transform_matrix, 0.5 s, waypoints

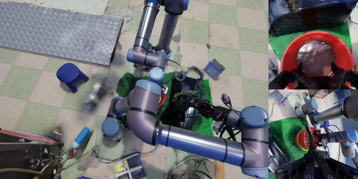R 403 -65 397, -75 25 -62, -54 32 78, 4. L 164 -16 193, 0 1 -100, -4 -100 -1, 88. Camera 171 -354 1132, -13 33 -94, 93 35 0
right matrix: -0.387 -0.538 -0.749 0.403 -0.916 0.316 0.246 -0.065 0.104 0.781 -0.615 0.397; gripper: 0.004
left matrix: 0.999 -0.039 0.005 0.164 -0.039 -0.999 0.007 -0.016 0.005 -0.007 -1.000 0.193; gripper: 0.088

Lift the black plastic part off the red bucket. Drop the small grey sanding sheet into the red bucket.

right matrix: -0.386 -0.540 -0.748 0.403 -0.917 0.315 0.246 -0.065 0.103 0.780 -0.617 0.396; gripper: 0.000
left matrix: 0.987 -0.162 0.006 0.242 -0.162 -0.987 0.007 0.088 0.005 -0.008 -1.000 0.263
